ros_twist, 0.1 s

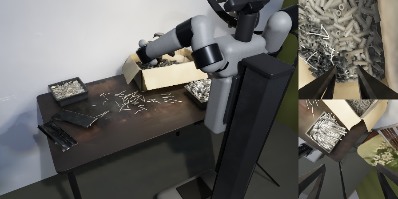R 281 -243 448, 31 1 -95, 64 -74 20, 89. L 572 33 146, 25 -5 -97, -87 43 -24, 35. Camera -582 678 814, 72 -38 -58, -46 -89 0

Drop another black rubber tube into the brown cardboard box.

right_twist: {linear: {x: 0.000, y: 0.000, z: 0.000}, angular: {x: 0.00, y: 0.00, z: 0.00}}
right_gripper: {position: 0.089}
left_twist: {linear: {x: -0.102, y: 0.129, z: 0.120}, angular: {x: 0.05, y: 0.14, z: -0.38}}
left_gripper: {position: 0.048}
